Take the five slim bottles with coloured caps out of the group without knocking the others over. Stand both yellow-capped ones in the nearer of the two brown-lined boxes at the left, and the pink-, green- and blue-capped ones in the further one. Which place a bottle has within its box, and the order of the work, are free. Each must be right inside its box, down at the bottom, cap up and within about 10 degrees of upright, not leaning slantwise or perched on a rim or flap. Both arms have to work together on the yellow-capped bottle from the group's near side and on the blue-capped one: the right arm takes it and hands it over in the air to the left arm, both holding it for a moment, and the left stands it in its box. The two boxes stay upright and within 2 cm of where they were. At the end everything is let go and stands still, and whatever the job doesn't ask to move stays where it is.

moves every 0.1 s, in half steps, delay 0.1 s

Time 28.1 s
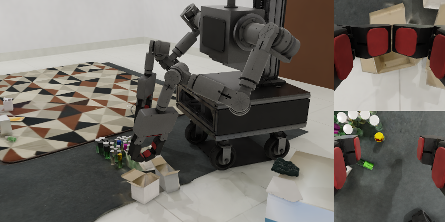C520 R462698744487599502531502595106e492616802 L467695624470592523584514553001e564613587

L501500496
L501500496
L501500496
L501500496
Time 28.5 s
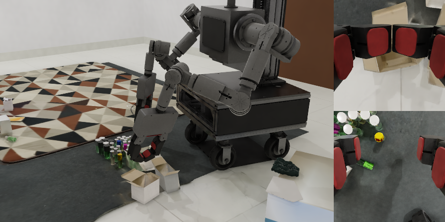C520 R462698744487599502531502595106e492616802 L466695623469592522583515554001e565613586

L501500496
L501500496
L500500494
L500500494
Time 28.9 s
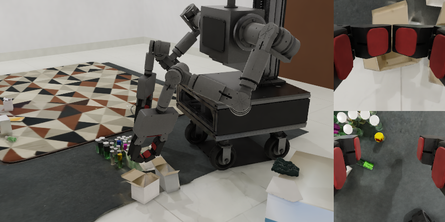C520 R462698744487599502531502595106e492616802 L467695622469592522583515554001e565613586

L501500496
hold
hold
hold
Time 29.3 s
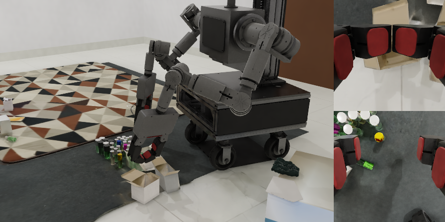C520 R462698744487599502531502595106e492616802 L467695621469593522583515554001e565613586

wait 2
R497506497500500500495
R496512493500500500495
R496514493
R496512495500500500495
R496510495500500500495
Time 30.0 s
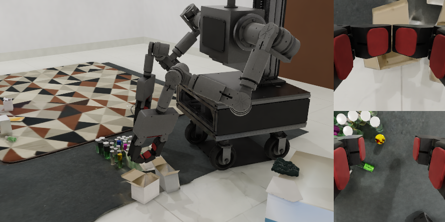C520 R460700743487599503531502595094e492616802 L467695621469593522583515553001e565613586

R496510495500500500495
R496510495499500498495
R499508496499500498521
R499508496500500500495
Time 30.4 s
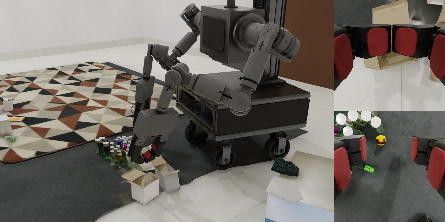C520 R460702743487599503532501595071e492616802 L467695621469593522583515553001e565613585

R498508494500498500518
R499506496500498500495
R499504496500500500509
R497506497500500500495
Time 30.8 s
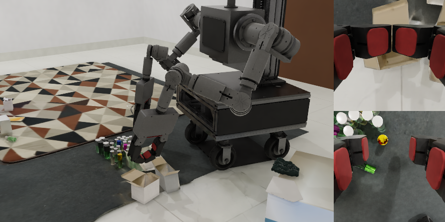C520 R459703742487599503531502595070e492616801 L467695621469593522583515553001e565613585

R497508497500500500515
R499508496500500500495
R499506496500500500514
R499506496
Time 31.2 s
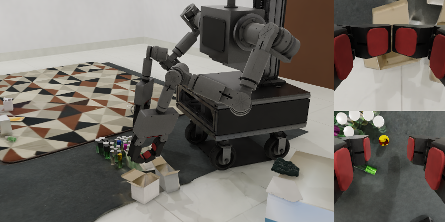C520 R459705741487599503531502595075e492616801 L467695621469593522583515553001e565613585

R497508497
R499506496500500500519
hold
R500500500500500500512
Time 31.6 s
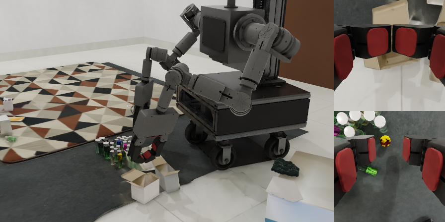C520 R458706741487599503531502595067e492616801 L467695621469593522583515553001e565613585

hold
hold
R500500500500500500517
hold
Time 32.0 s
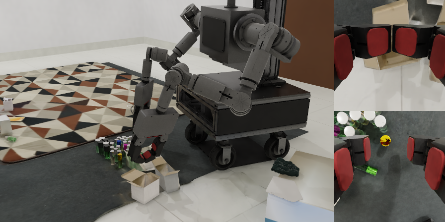C520 R458706740487599503531502595071e492616801 L467695621469593522583515553001e565613585

R500500500500500500508
R500500500500500500510
hold
R500500500499500498516
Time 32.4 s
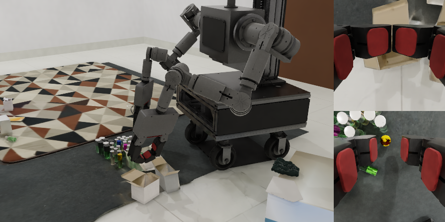C520 R458706740487599503531502595064e492616801 L467695621469593522583515553001e565613585

hold
R500500500500500500506
R500500500500500500514
hold
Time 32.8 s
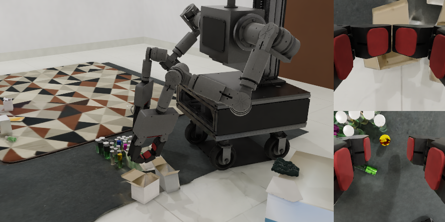C520 R459706741488599503531501595062e492616801 L467695621469593522583515553001e565613585

R500500500500500500518
hold
R500500500500500500508
R500500500500500500509
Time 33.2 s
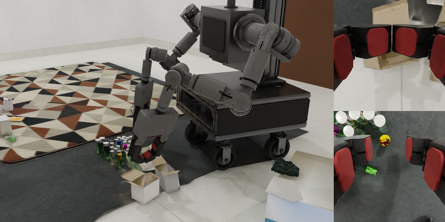C520 R459706741488599503531501595072e492616801 L467695621469593522583515553001e565613585

hold
R502500499500500500518
hold
R500500500500500500511
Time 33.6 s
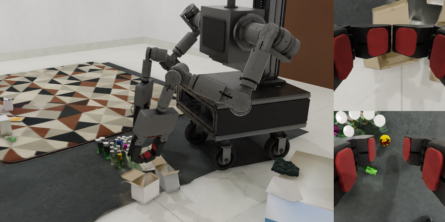C520 R459706741488599503531501595067e492616801 L467695621469593522583515553001e565613585

hold
hold
R500500500500500500519
hold
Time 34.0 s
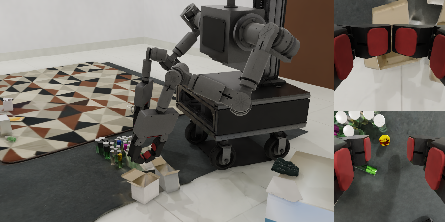C520 R459706741488599503531501595068e492616801 L467695621469593522583515553001e565613585

R500500500500500500511
hold
hold
R500500500500500500514
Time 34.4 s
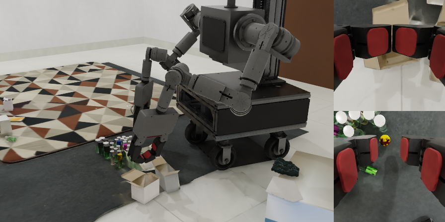C520 R459706741488599503531501595063e492616801 L467695621469593522583515553001e565613585

hold
R500500500500500500508
R500500500500500500509
hold
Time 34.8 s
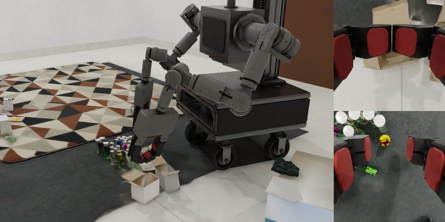C520 R459706741488599503531501595064e492616801 L467695621469593522583515553001e565613585

R500500500500500500514
hold
R500500500500500500507
R500500500500500500510
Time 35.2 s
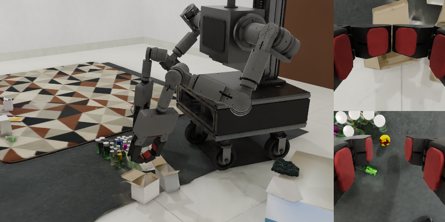C520 R459706741488599503531501595072e492616801 L467695621469593522583515553001e565613585

hold
R500500500500500500516
hold
R500500500500500500505
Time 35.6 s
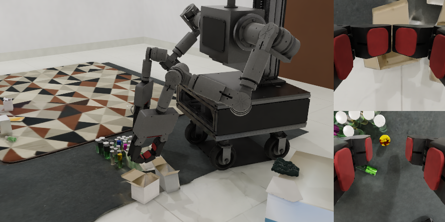C520 R459706741488599503531501595068e492616801 L467695621469593522583515553001e565613585

R500500500500500500513
hold
R500500500500500500515
hold
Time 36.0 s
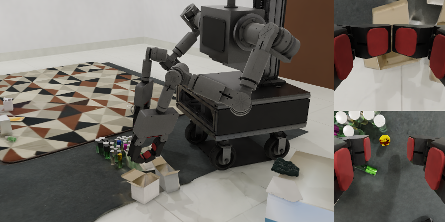C520 R459706741488599503531501595073e492616801 L467695621469593522583515553001e565613585

R500500500500500500507
R500500500500500500513
hold
R500500500500500500516
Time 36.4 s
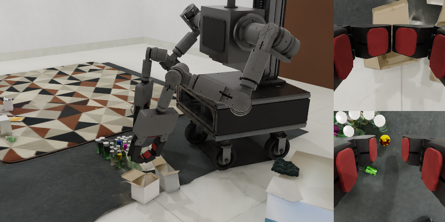C520 R459706741488599503531501595065e492616801 L467695621469593522583515553001e565613585

hold
hold
R500500500500500500518
hold
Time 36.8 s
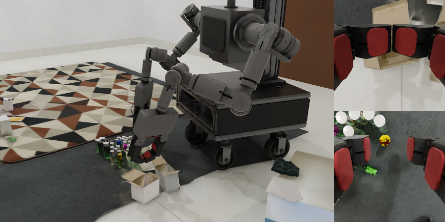C520 R459706741488599503531501595064e492616801 L467695621469593522583515553001e565613585

R500500500500500500517
hold
hold
R500500500500500500517
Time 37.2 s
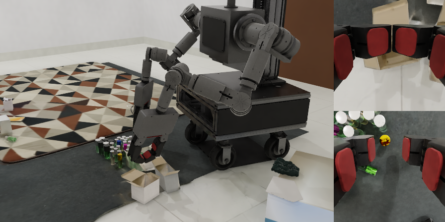C520 R459706741488599503531501595067e492616801 L467695621469593522583515553001e565613585

hold
R500500500500500500513
hold
hold
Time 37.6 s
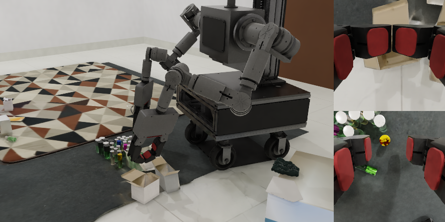C520 R459706741488599503531501595063e492616801 L467695621469593522583515553001e565613585

R500500500500500500519
hold
R500500500500500500513
hold
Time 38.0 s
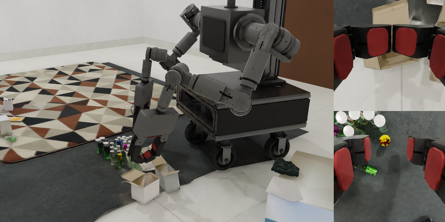C520 R459706741488599503531501595075e492616801 L467695621469593522583515553001e565613585

hold
R500500500500500500518
hold
R499500498500500500516
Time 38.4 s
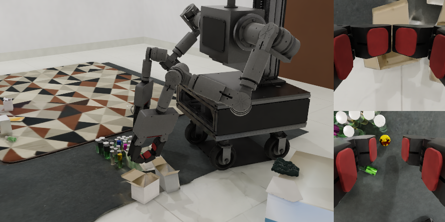C520 R459706741488599503531501595065e492616801 L467695621469593522583515553001e565613585

hold
hold
R500500500500500500518
hold
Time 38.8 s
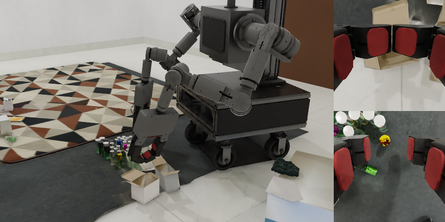C520 R459706741488599503531501595065e492616801 L467695621469593522583515553001e565613585

R500500500500500500516
hold
hold
R500500500500500500518
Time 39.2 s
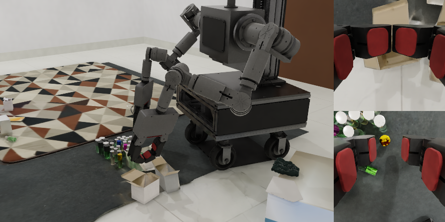C520 R459706741488599503531501595065e492616801 L467695621469593522583515553001e565613585

hold
R500500500500500500512
R502512499500500500513
R500524500500500500511
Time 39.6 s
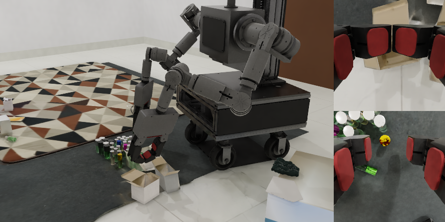C520 R458706740488599503531501595078e492616801 L467695621469593522583515553001e565613585

R500528500
R503526501500498500506
R503524501500498500514
R500518500
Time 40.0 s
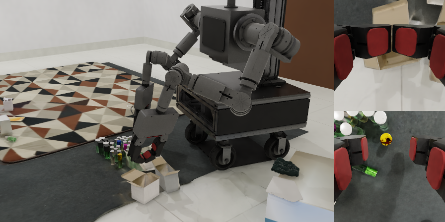C520 R459711740488599502531502595075e493617801 L467695621469593522583515553001e565613585

R500516500500500500517
R500516500
R502518499
R500516500500500500514
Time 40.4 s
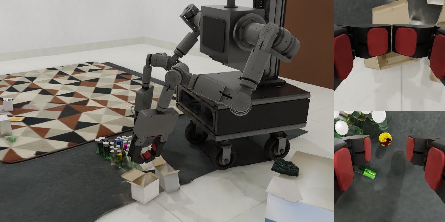C520 R459715740488599502531502595081e494618802 L467695621469593522583515553001e565613585

R500514500
R500512500500500500513
R500510500
R500510500
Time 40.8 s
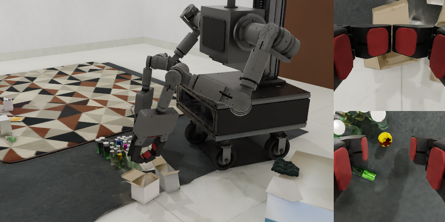C520 R459718740488599502531502595077e495619802 L467695621469593522583515553001e565613585

R500508500500500500516
R497504499500500500495
R493502498500498500506
R493502498500498500506
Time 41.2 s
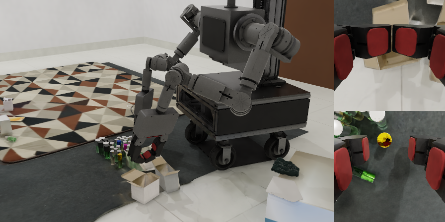C520 R459719740488599502531501595082e495619802 L467695621469593522583515553001e565613585

R493502498
R493500498500498500505
R491500499500498500495
R491500497500498500511
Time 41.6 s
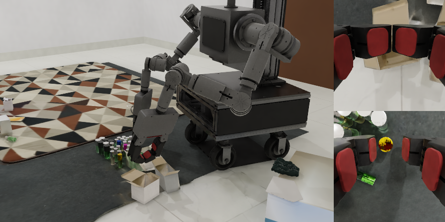C520 R457720740488599502530501595067e495618801 L467695621469593522583515553001e565613585

R492500496500500500495
R496500499500500500510
R497502499498500501495
R497500499500500500495
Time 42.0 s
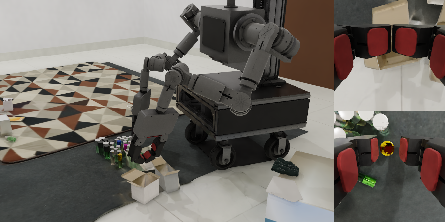C520 R455720740488599502529501596058e494618801 L467695621469593522583515553001e565613585

R497500499500500500495
R500500500500498500495
R500498500500498500495
R500498500500500500495
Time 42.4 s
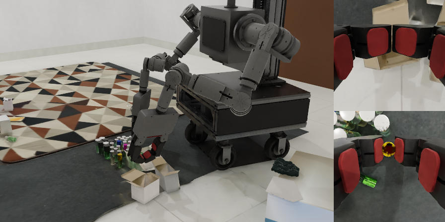C520 R455720740488599502529501596038e494617801 L467695621469593522583515553001e565613585

R500500500500500500495
R502500499500500500495
R500500500500500500495
R500500500500500500496
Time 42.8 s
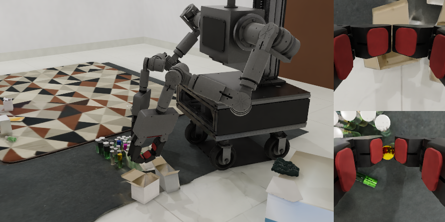C520 R455719739487599502529502596010e494617801 L467695621469593522583515554001e565613585

hold
hold
R500500500500500500508
hold
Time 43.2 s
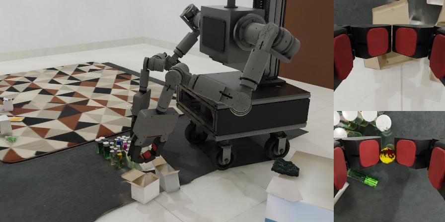C520 R455719739487599502529502596002e494617801 L467695621469593522583515554001e565613585

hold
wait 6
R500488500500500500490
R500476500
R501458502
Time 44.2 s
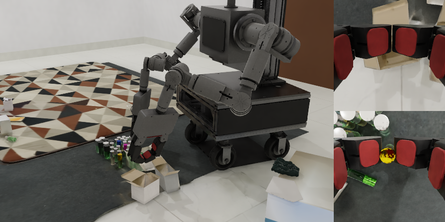C520 R456718740488599502528501596002e494617801 L467695621469593522583515554001e565613585

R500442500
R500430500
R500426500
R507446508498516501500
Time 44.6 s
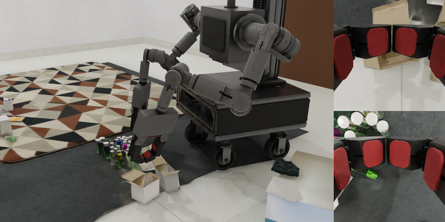C520 R455706740487599503529501596001e491615801 L467695621469593522583515554001e565613585

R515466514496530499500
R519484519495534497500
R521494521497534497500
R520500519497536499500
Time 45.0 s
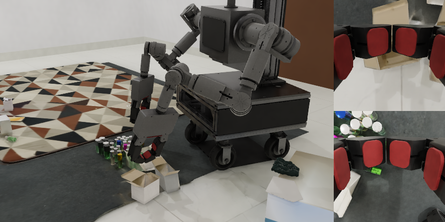C520 R458699743489599502547504588001e491615801 L467695621469593522583515554001e565613585

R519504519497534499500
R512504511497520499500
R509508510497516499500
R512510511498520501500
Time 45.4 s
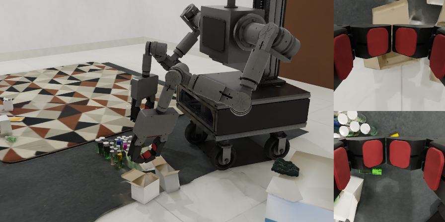C520 R461700746490600502564505577001e494618802 L467695621469593522583515554001e565613585

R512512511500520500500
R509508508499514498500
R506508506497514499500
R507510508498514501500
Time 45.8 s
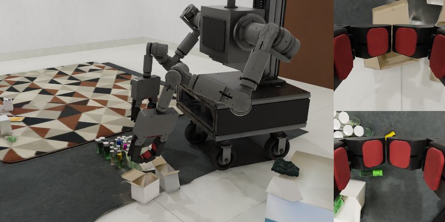C520 R463702747491600502573505569001e497620803 L467695621469593522583515554001e565613585

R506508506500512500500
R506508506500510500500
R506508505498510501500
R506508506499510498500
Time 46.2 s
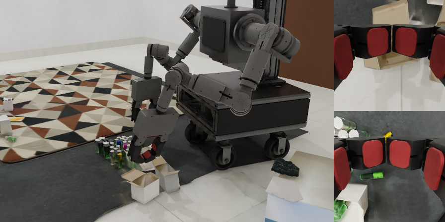C520 R465704749491600502578505562001e498622804 L467695621469593522583515554001e565613585

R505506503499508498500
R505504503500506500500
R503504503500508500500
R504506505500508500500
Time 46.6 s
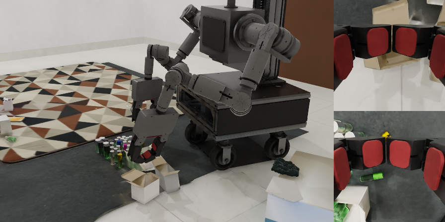C520 R465705750492600502582505557001e500623804 L467695621469593522583515554001e565613585

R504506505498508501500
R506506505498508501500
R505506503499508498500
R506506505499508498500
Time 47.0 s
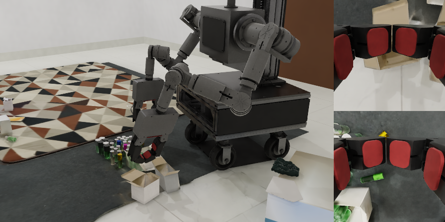C520 R467706750492600502585505553001e501624805 L467695621469593522583515554001e565613585

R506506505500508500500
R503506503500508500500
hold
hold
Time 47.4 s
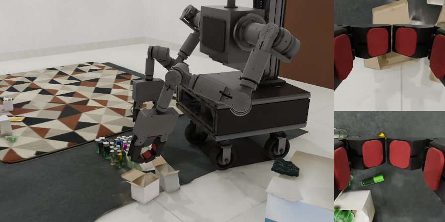C520 R467707751493600502588505548001e502625805 L467695621469593522583515554001e565613585

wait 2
R497500499500486500540
R496498495500470500540
R494498494500464500540
R492498496500464500540
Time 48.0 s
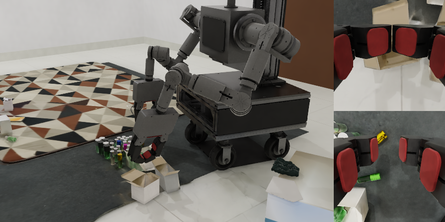C520 R467707751493600501581505559039e501624806 L467695621469593522583515554001e565613585

R494498495500464500540
R494498494500464500535
R494498494500466500540
R492498494500466500513
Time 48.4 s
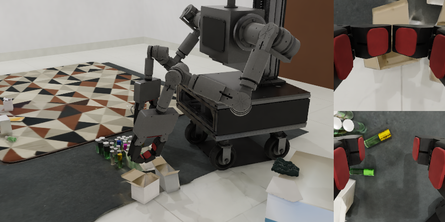C520 R466707750493600500563505578102e498622809 L467695621469593522583515554001e565613585

R492498494500464500500
R492498496500464500500
R494500495500466500500e496498508
R494498494501466502500e498498507
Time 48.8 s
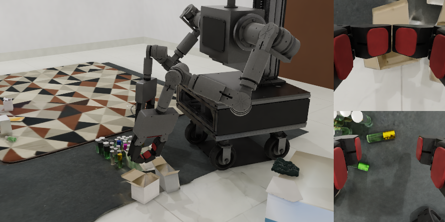C520 R464706748493600498540505591106e495620811 L467695621469593522583515554001e565613585

R496498493501464502500
R496500495500464500500
R492498496498466501500
R492498494499464503500
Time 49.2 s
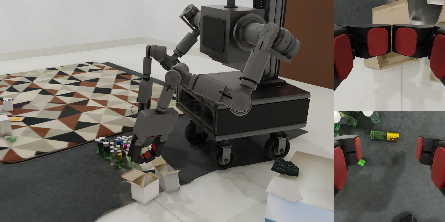C520 R463706747493600496515505599106e493619813 L467695621469593522583515554001e565613585

R494498494501464502500
R494498495501466502500
R492498494501466502500
R492500496501464502500
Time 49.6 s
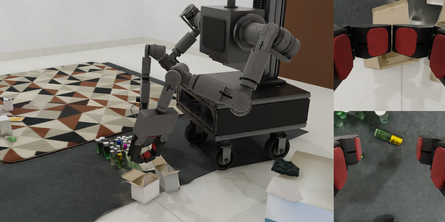C520 R462706746492599494489506599106e491617815 L467695621469593522583515554001e565613585

R493496492499464503500
R492498496501466504500e497498505
R492498494501464504500e497498503
R492498496501464504500
